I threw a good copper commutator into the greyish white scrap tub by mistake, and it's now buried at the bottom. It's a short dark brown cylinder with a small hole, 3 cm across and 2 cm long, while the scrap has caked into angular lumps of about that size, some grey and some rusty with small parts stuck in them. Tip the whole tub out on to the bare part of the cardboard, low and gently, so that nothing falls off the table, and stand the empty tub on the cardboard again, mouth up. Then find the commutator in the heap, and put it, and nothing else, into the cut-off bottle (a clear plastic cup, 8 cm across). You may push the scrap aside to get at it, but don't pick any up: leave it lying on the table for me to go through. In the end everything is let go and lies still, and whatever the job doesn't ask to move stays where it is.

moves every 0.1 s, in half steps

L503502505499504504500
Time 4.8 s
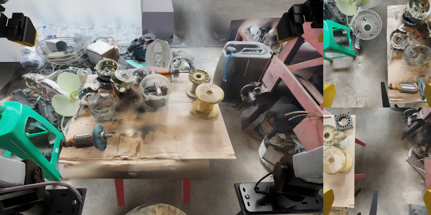C548 R589564354497587549600501504094 L411562350498588547600500503094

L506504509498510507500
L513510519496522516495
L520516530494532524495
L530520542491546536493
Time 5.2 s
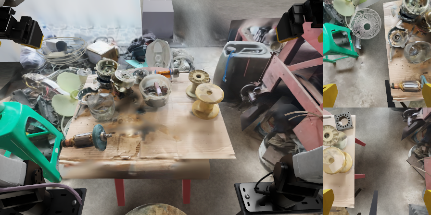C548 R589564354497587549600501504094 L415565353498590544599506492088

L534524549491556544495
L539528554491564550492
L543526553492570556494
L550528549491572558491
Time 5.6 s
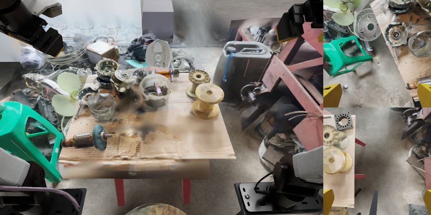C548 R589564354497587549600501504094 L424571360492592539587525458078

L554530546491572558494
L557534543493572560491
L558536538493572560494
L564540531492572562492
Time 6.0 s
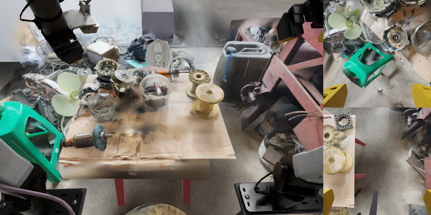C548 R589564354497587549600501504094 L437579366483590540555542428067

L567542526492572562494
L572542520494570562491
L573542516494570562494
L575542511496570563492
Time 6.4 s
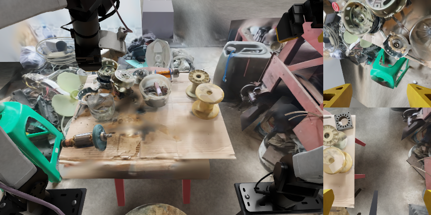C548 R589564354497587549600501504094 L451587367475586545510549413056

L578544506497570565494
L580546497497568567492
L580546491499568566494
L581546485501566568491
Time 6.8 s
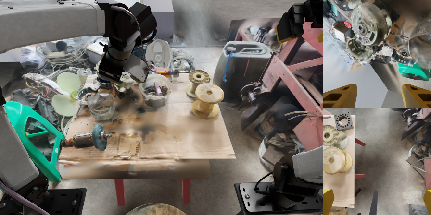C548 R589564354497587549600501504094 L466597365469578555463543418045

L581546478503566567494
L578544475505564567492
L575544472505562567495
L561534473506552561494
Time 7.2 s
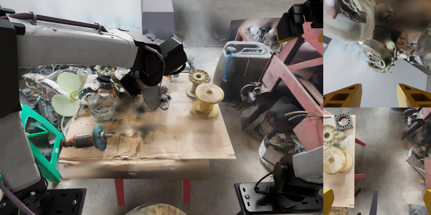C548 R589564354497587549600501504094 L480606360469568567426527438035

L552528476506544554500
L535518484507532542500
L524510489508524531500
L512504497506514521500
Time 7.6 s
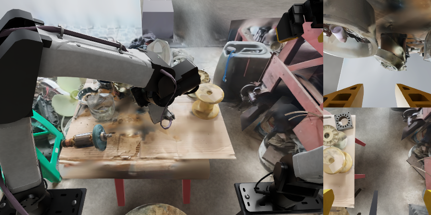C548 R589564354497587549600501504094 L486610356470561573413514453032

L504500501504508514500
L503498503504504509500
L503498503504504507500
L503498503503502505500
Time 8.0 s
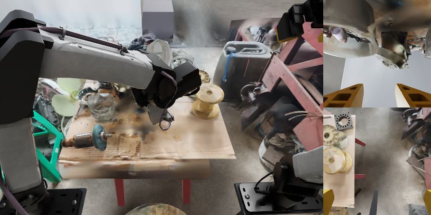C548 R589564354497587549600501504094 L486609356469560574412511454032

L502500501503502505500
hold
hold
hold
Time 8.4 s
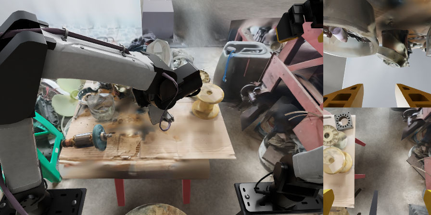C548 R589564354497587549600501504094 L486609356469558575411510455032

hold
hold
hold
L496506509
L494510518
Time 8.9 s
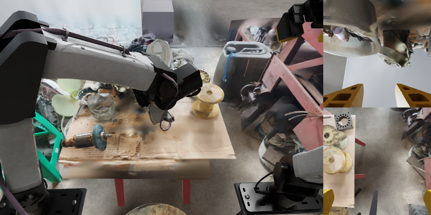C548 R589564354497587549600501504094 L487610357470558576411511456032

L484520540
L474530559
L464540567493500506500
L466546565492502508500
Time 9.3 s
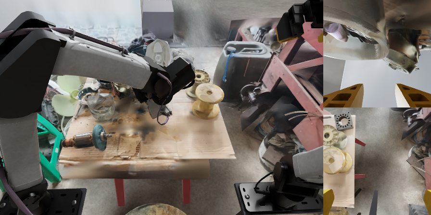C548 R589564354497587549600501504094 L484614367470556577412515455032

L474550548489504507500
L479550537489504507500
L484548525491504504500
L487546520492502502500
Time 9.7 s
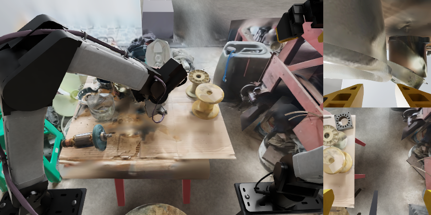C548 R589564354497587549600501504094 L482621373469556577411512456032

L489536513492502502500
L490528511494502500500
L494516508
L493510504
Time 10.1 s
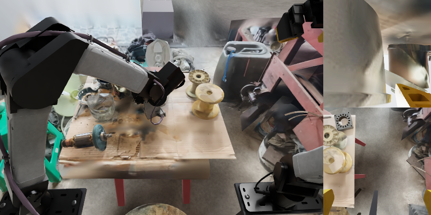C548 R589564354497587549600501504094 L481624374469557576411510456032

L493508504496500499468
L493506504496498499468
L495506505497498497490
L495506505497498497492
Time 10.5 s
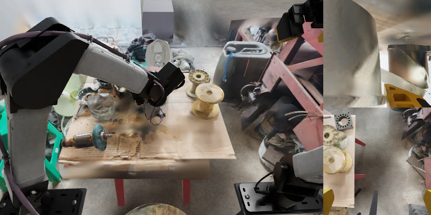C548 R589564354497587549600501504094 L481625374469557576410510457008

L495506505497498497492
L495506505497498497492
L495494503
L495482503
L497468505
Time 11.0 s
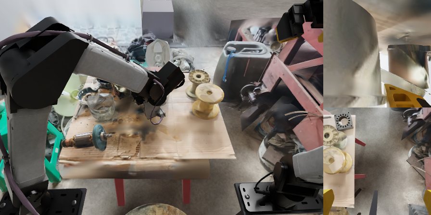C548 R589564354497587549600501504094 L481624374469558576411509456008

L497458505
L499458504
L499460502
L499462502506500498492
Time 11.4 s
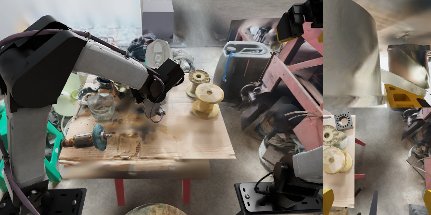C548 R589564354497587549600501504094 L481624374469560574411509456008

L499462502506500498492
L499462502506500498492
L499462502506500498492
L501462504508500498492
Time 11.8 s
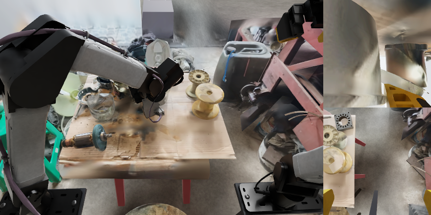C548 R589564354497587549600501504094 L480624374469561573411507456008

L503466505510500497492
L505470505509498496493
L505472505509498496493
L505476505509498496493
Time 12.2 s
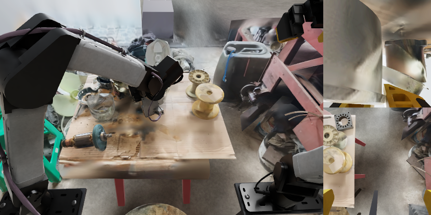C548 R589564354497587549600501504094 L480622374469561573410507456007

L505482505508498498493
L505484505508498498493
L505486503505498497493
L507488502505498497493
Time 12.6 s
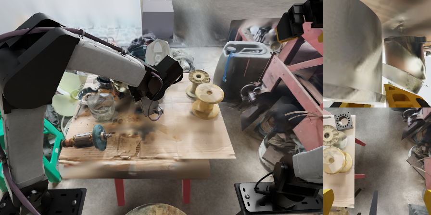C548 R589564354497587549600501504094 L479621374468559574410507456007

L507490502
L505492503
L505494503
L505494503
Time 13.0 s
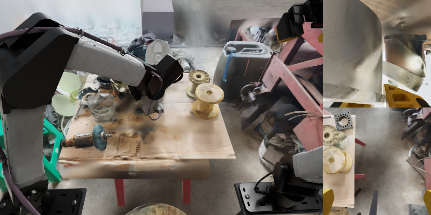C548 R589564354497587549600501504094 L479620374468559574411508455007

L505496503
hold
hold
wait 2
L507502494495496497493
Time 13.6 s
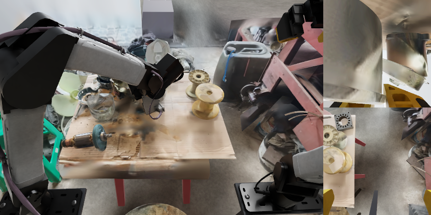C548 R589564354497587549600501504094 L479619374468559574411509455007

L516502490490490494493
L526504474482476488493
L538516463476466481493
L542534454472454474493
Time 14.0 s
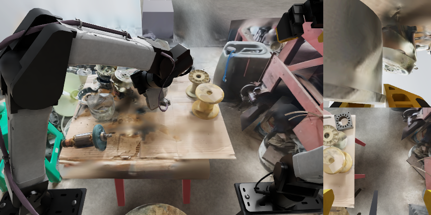C548 R589564354497587549600501504094 L482612370461566565417506444007

L539548450471446468493
L534550450472440466493
L534548450474436464493
L534550448474436464493
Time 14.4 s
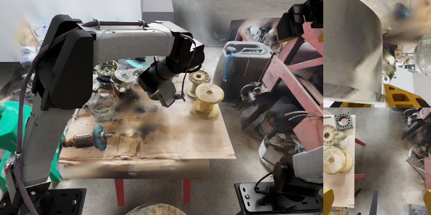C548 R589564354497587549600501504094 L488610364457578545438510422007

L535554445474436464493
L534558441472436464493
L534558439470438465493
L534556439471438462493
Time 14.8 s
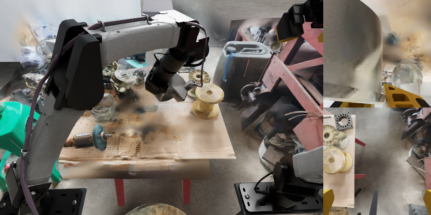C548 R589564354497587548600501504094 L494610358465589528467516407007

L536554439471438462493
L534550435473440462493
L532542432475440461493
L531538430479440460493
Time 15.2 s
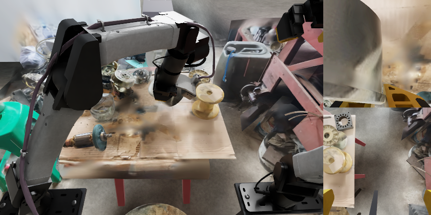C548 R589564354497587548600501504094 L501614352480597515499515401007

L528528426481440460494
L530524432483442459494
L527526431483446459494
L513532439480456458494
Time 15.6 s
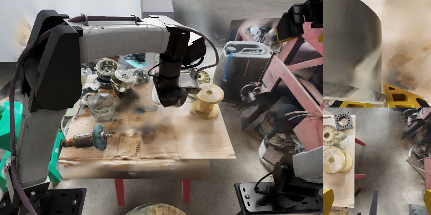C548 R589564354497587548600501504094 L507615348501599515531514406007

L499534449477466459494
L478530464476476457494
L466528480476482455494
L461528479477490452494
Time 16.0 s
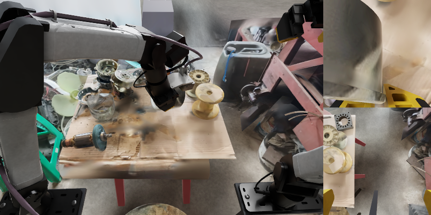C548 R589564354497587548600501504094 L506617348524596516548502412007

L471528470477496452494
L484524457475506453494
L495518450473512453494
L498510453475514453494
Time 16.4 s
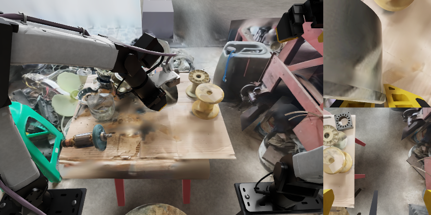C548 R589564354497587548600501504094 L502617348546587516552489415007

L499502457475516453494
L499500457477518452494
L501498456477520452494
L500500452479522452494
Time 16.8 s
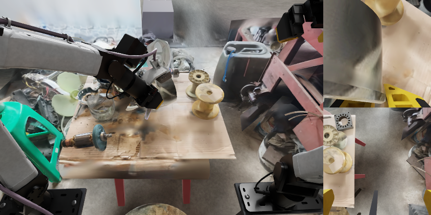C548 R589564354497587548600501504094 L501614349564575515548476416007

L501502450481522451494
L501506448483524451494
L500506446485526452494
L500514446487526452494
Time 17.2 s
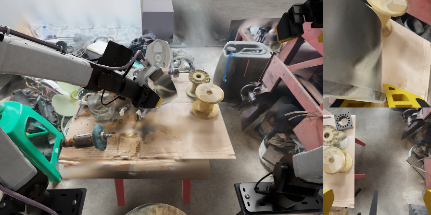C548 R589564354497587548600501504094 L501612350580558516540468414007

L498518445488526454494
L495534441484526457494
L492554438481526460494
L491566436482526463494
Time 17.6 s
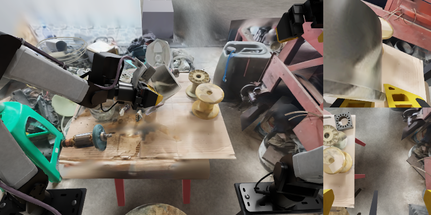C548 R589564354497587548600501504094 L501609350593532518528468410007

L486572433480526470494
L485564436478524479494
L485560442478522487494
L494550446482522494494
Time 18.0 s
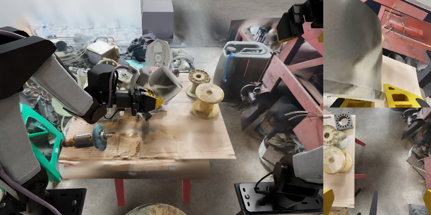C548 R589564354497587548600501504094 L501610349597516515520466408007

L501540450485522500494
L499540451488520503494
L496542455491518504494
L496542455491518504494
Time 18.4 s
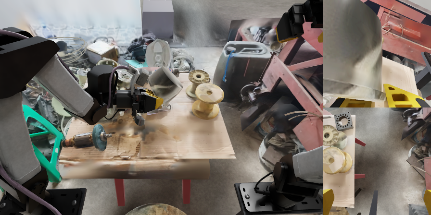C548 R589564354497587548600501504094 L501610349598515515519463409007

L496542455493520504494
L496542455493520504494
L495542456493518504494
L495540458493518504494
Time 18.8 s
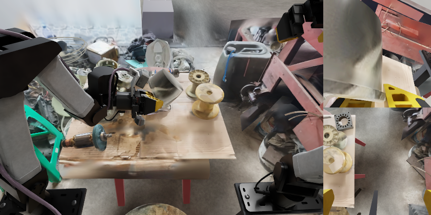C548 R589564354497587548600501504094 L501612347598516511517462409007

L495530466495514503494
L498514478499510502494
L499506488500506500494
L498504494
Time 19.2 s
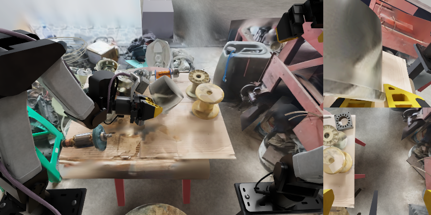C548 R589564354497587548600501504094 L501615343598517506512461409007

L499502498
hold
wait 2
L501490502501500502494
L501480502
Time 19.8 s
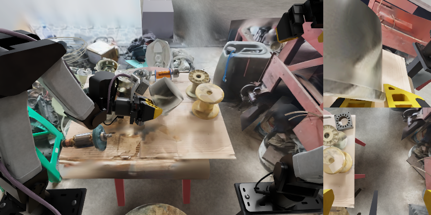C548 R589564354497587548600501504094 L501616342598519505512458410007

L502458499502504516494
L504428499511510524494
L508418500523518539494
L514420507537526546494
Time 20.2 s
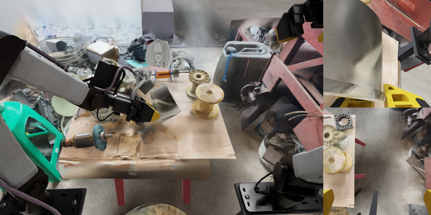C548 R589564354497587548600501504094 L499615337590543492518447417007

L518428512553536550494
L519440518561542550494
L515460519563546551494
L513482519558548555494
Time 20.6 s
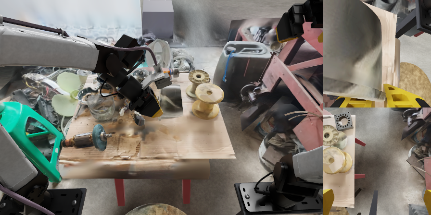C548 R589564354497587548600501504094 L502608333568571482511466407007

L507502519553546560494
L503508518552546563494
L501498520555546560494
L500488523555546558494
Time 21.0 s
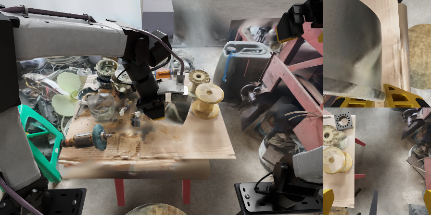C548 R589564354497587548600501504094 L503611330535592483491486401007

L498482525555546558494
L498480525553544560494
L500480525554544562494
L500480525554542562494
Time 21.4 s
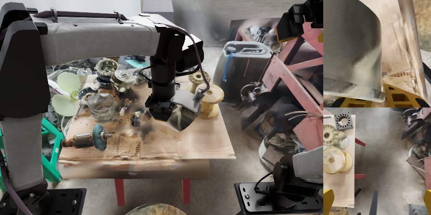C548 R589564354497587548600501504094 L504610328501600498466499406007

L503482526556542562494
L503484526558540561494
L505488526563538560494
L507490525567538559494
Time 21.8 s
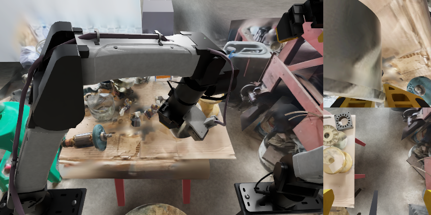C548 R589564354497587548600501504094 L506612325473593523442503419007

L509496527571538556494
L511500526573540551494
L512512528571534541494
L507520527567530536494
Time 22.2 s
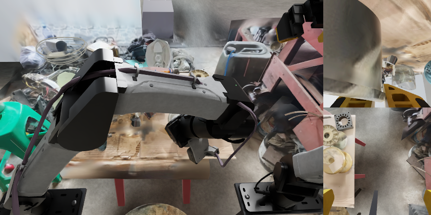C548 R589564354497587548600501504094 L508618323461575553423505436007

L501528529554518525494
L497526528544512517494
L495514526531506508494
L492514525522502506494
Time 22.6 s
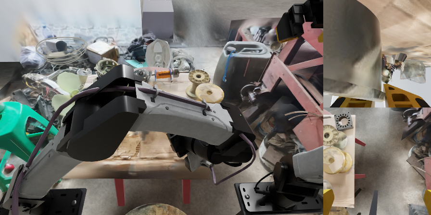C548 R589564354497587548600501504094 L509622324461563567418509444007

L491510521517500508494
L491508519515498509494
L490506517512498507494
L492508517512498505494
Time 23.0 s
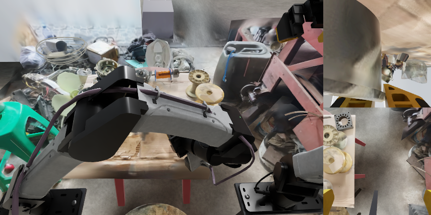C548 R589564354497587548600501504094 L509623325461562569418510444007

L492506517510498506494
L490506515510498508494
L491506515510498506494
L492504510505498505494
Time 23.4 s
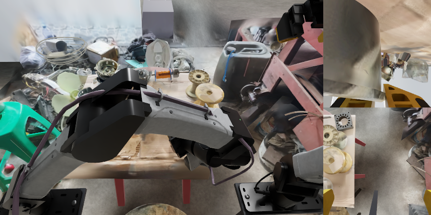C548 R589564354497587548600501504094 L509624326461559571418512445007

L492502508
L493502506
L493502506
L493502504
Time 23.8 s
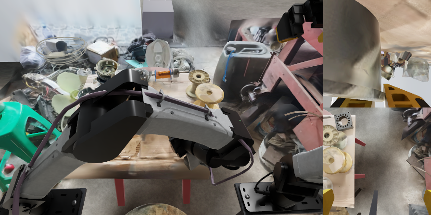C548 R589564354497587548600501504094 L509624326461557572418512445007

L495502503
L495502503
L496502501
hold
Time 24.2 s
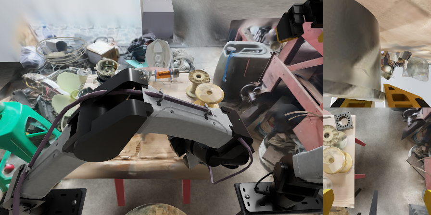C548 R589564354497587548600501504094 L508624327460557572418512444007

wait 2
L499490498
L499476498
L501456498494498493494
L510436497492496484494
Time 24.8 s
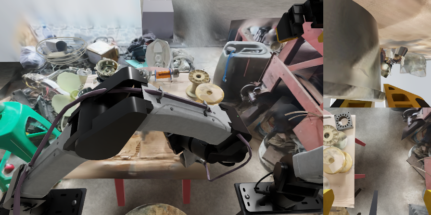C548 R589564354497587548600501504094 L505622327455557569419506442007

L510432497484486471494
L506428500479478460494
L510428497475470447494
L510426489473464439494
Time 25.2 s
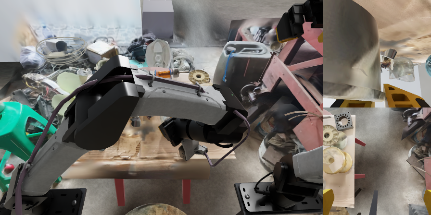C548 R589564354497587548600501504094 L502621329450569552429501430007

L518428483476460432494
L525432479477458430494
L533444477481456428494
L533452475483454430494
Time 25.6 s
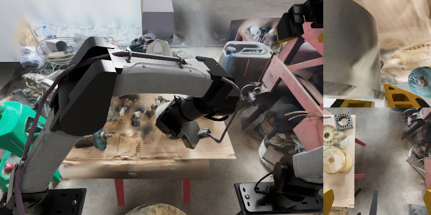C548 R589564354497587548600501504094 L501619329458586529448504415007

L530460471484452434494
L522466467484452438494
L531468467486450438494
L539470469487450437494
